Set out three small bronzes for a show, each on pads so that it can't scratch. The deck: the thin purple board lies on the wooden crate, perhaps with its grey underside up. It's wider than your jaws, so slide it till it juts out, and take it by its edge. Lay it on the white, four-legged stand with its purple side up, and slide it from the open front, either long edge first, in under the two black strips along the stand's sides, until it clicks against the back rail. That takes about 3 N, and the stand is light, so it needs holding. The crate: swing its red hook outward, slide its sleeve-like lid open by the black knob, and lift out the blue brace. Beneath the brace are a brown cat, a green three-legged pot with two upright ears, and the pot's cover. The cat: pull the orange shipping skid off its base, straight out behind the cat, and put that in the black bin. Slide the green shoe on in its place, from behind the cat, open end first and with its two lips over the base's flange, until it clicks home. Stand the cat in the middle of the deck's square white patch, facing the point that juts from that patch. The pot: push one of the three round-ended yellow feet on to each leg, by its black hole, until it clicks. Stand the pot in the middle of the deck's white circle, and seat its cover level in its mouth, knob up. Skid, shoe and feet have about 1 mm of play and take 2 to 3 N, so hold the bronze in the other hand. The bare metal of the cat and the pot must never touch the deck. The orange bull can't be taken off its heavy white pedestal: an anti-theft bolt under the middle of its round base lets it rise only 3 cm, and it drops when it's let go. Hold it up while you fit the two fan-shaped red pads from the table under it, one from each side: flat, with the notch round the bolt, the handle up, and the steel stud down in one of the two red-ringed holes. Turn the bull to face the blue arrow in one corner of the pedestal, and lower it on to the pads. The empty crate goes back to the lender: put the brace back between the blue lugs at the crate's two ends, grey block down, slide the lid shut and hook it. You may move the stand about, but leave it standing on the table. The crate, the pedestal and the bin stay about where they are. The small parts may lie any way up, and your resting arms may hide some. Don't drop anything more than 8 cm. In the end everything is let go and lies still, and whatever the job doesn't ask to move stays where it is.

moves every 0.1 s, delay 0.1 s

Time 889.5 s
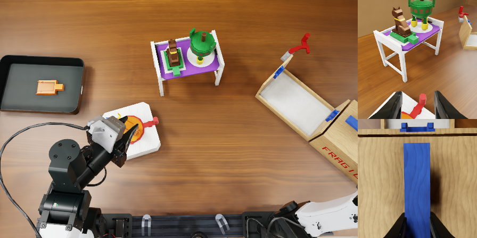C573 R625693296471591528570500571020 L472675300557530577580500441031

R499490500
R498495499
R498496498
R498496499
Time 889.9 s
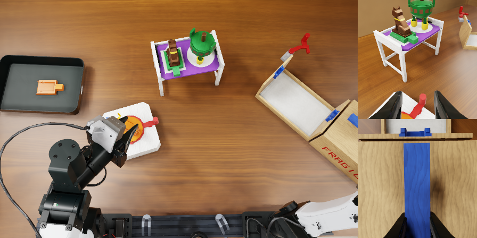C573 R625691297471591529571500571020 L472675300557530577580500441031

R498496498
R499496499
R499496499
R500497500
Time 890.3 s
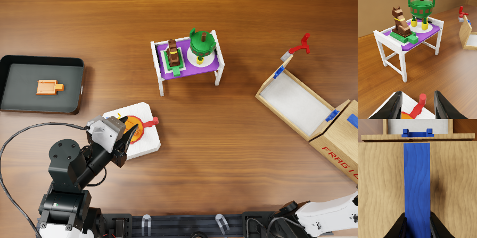C573 R624691296470591529571501571020 L472675300557530577580500441031

R500497499
R501497499
R501497499
R500497499
R500498499
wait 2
